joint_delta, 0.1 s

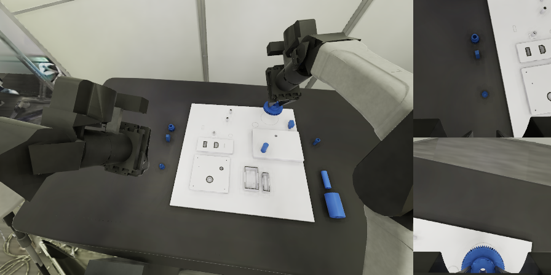R joints 9 135 124 -49 0 0, 534 -162 78, 49 8 -87, 16 -99 0, 30. L joints -10 73 58 -45 0 0, 274 200 129, 49 -9 -87, -17 -98 0, 31. Camera 123 10 512, 53 8 -84, 8 -100 -4

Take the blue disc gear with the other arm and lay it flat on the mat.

R484477483499434530487 L508522524501562457499
